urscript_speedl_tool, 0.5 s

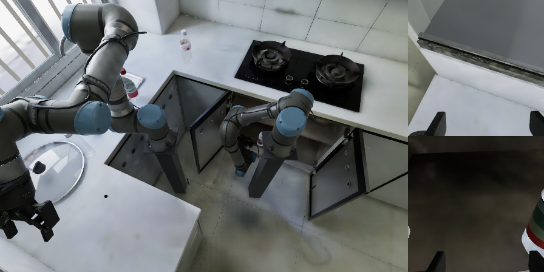R 319 1638 962, 46 56 69, 84 -3 -54, 88. L -431 548 64, -4 82 -57, -100 0 7, 87. Camera 1723, -3 85 52, 100 4 0

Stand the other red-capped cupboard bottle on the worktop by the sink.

speedl(in_tool([0.030, -0.082, 0.009, 0.62, -0.06, -0.35]), a=5) # right
rq_move(1) # right
speedl(in_tool([0.000, 0.000, 0.000, 0.00, 0.00, 0.00]), a=5) # left
rq_move(1) # left
